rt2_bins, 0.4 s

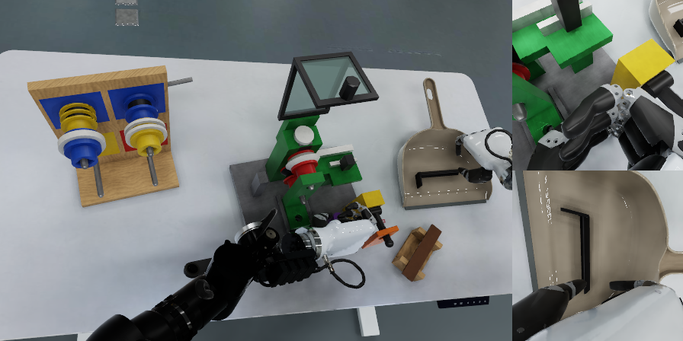R 475 -429 67, 25 6 -97, 96 10 25, 27, tips -33 99 196, -38 152 215, -44 110 161, -64 116 153, -85 122 146. L 347 -114 61, 56 -24 -80, -39 -92 0, 21, tips 40 110 193, 43 167 205, 46 120 151, 68 124 144, 89 128 137. Camera 146 195 762, 39 -19 -90, -7 -98 18

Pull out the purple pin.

0 128 128 128 128 128 128 168 128 128 128 128 128 128 128 128 128 128 128 128 128 128 128 128 128 124 128 128 128 245 128 128 128 128 128 128 128 128 128 128 128 128 128 128 128
